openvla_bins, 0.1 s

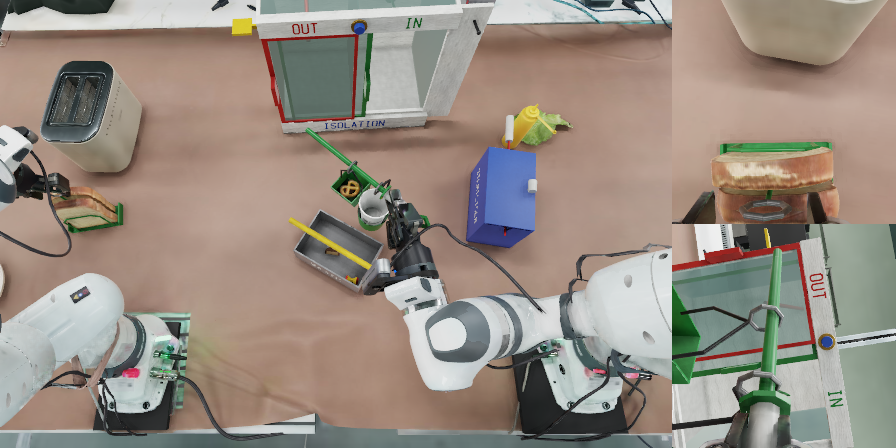R 115 -50 787, -20 -91 37, 16 -40 -90, 18. L -664 -71 942, -3 18 98, 98 -16 6, 55. Camera 1037, -1 -33 -94

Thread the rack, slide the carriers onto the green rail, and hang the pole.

128 128 128 128 128 128 1 128 128 128 128 128 128 155
